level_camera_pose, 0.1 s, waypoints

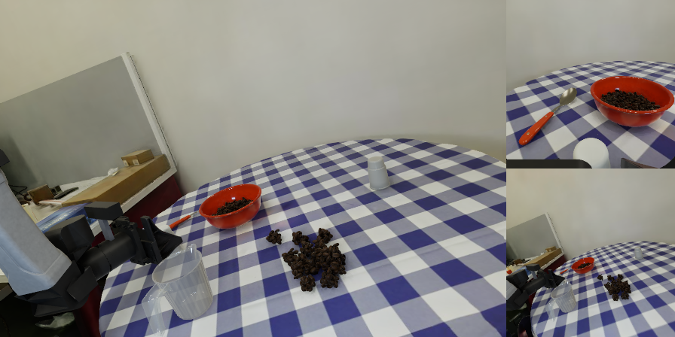R -299 303 597, 55 9 83, 83 1 -56, 69. Camera 339, -10 31 95, 95 30 0
R425576399555509583583501444069

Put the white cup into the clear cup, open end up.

R425578399554512583584500445070
